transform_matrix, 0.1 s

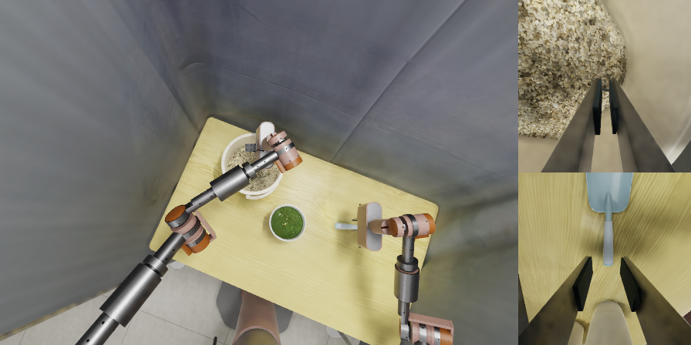R 528 -191 114, 0 1 -100, -96 -26 0, 31. L 663 234 143, 7 22 -97, 94 32 14, 7. Camera 420 141 1117, 17 6 -98, 34 -94 0
right matrix: 0.264 -0.964 0.002 0.528 -0.964 -0.264 0.007 -0.191 -0.006 -0.004 -1.000 0.114; gripper: 0.031
left matrix: -0.340 0.938 0.072 0.663 0.922 0.318 0.220 0.234 0.183 0.141 -0.973 0.143; gripper: 0.007

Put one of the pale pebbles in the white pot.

right matrix: 0.265 -0.964 0.002 0.528 -0.964 -0.265 0.007 -0.191 -0.006 -0.003 -1.000 0.114; gripper: 0.030
left matrix: -0.348 0.934 0.078 0.661 0.919 0.323 0.224 0.231 0.184 0.150 -0.971 0.153; gripper: 0.001
